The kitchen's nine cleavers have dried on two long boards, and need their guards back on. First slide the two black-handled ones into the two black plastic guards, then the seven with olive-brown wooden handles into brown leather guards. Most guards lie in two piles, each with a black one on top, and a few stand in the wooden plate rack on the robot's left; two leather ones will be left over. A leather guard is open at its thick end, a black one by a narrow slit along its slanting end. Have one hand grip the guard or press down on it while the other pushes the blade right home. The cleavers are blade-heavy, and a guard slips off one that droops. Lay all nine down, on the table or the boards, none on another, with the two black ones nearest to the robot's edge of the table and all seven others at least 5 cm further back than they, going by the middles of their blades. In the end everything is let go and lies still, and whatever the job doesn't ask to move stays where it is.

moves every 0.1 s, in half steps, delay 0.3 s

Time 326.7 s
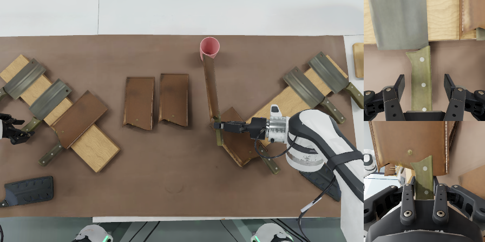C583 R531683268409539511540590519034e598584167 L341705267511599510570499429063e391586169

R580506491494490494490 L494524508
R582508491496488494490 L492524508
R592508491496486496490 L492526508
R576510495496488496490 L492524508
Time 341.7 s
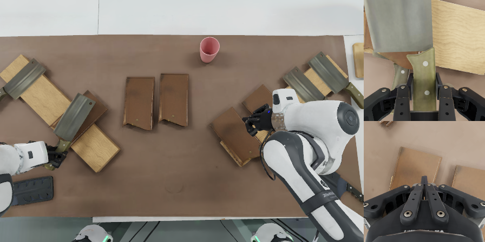C583 R554688274464593510558514580001e597582159 L387692242508599507587497450035e379584124

R415524551506488514500 L549486449496486504490
R403524553506486516500 L559486443496486504490
R419522549504488512500 L547486453496488502490
R417526551504488512500 L551486453498488502490
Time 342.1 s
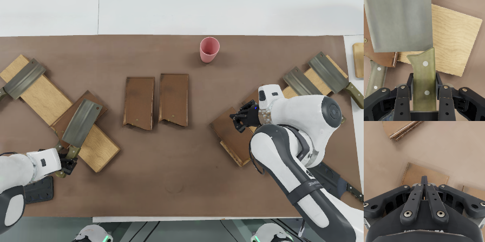C583 R541689278457590509551516584001e594584165 L398691234507600506590497456035e378586118

R411526551506488514500 L559486449496486500490
R401526551506486516500 L573484445496484500490
R417526547504488514500 L565486453496488498490
R415528549504488514500 L569486451496488496490
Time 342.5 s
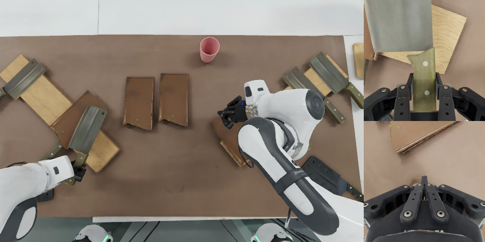C583 R531690281453588508546517587001e591586170 L405691229504600506592499461035e378587113

R411528551504488514500 L573486447494486494490
R401528551506486516500 L583486441494484494490
R417526545504490514500 L569486449494488496490
R413528545504488514500 L571486449494488496490
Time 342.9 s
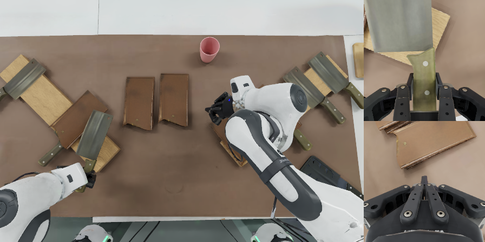C583 R520691284448585506539518590001e587589176 L414690223503600506594500467035e377589109

R411528545504488514500 L573488447494486496490
R399528547504486516500 L583488441492484496490
R414528541502488514500 L569490449494488496490
R413530543502488514500 L569492447494488496490
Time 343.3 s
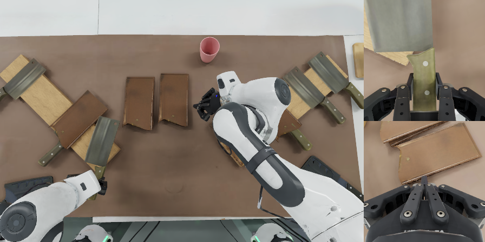C583 R506692288442582504532518593001e583593183 L426689217502600506596499474035e376590107

R409532545504488516500 L571492445492486496490
R399532547504486518500 L579492439492484496490
R414530541504488514500 L565492449492488498490
R413532543502488514500 L565496451492490498490
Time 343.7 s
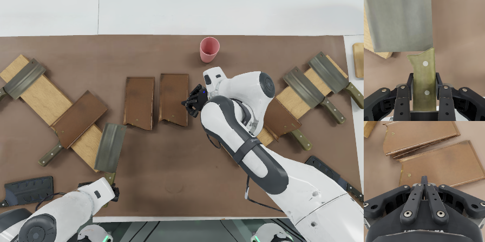C583 R495693291438578502525518595001e579598188 L436689211502600505598499480035e376590106

R407532543502486516500 L565502451492488498490
R397532545504486518500 L571506449492488498490
R418532541504490514500 L558506459492490498490
R414534541504490514500 L556516463492492498490
